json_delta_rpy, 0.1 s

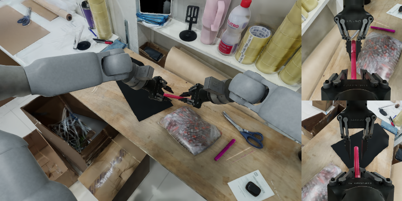R 534 34 166, 25 62 -74, 94 3 34, 13. L 531 71 167, 29 -61 -73, -94 -3 -35, 33. Camera 69 28 820, 53 15 -83, 28 -96 0

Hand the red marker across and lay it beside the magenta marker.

{"right": {"grip": 0.00}, "left": {"position": {"x": -1.4, "y": 2.3, "z": 2.6}}}
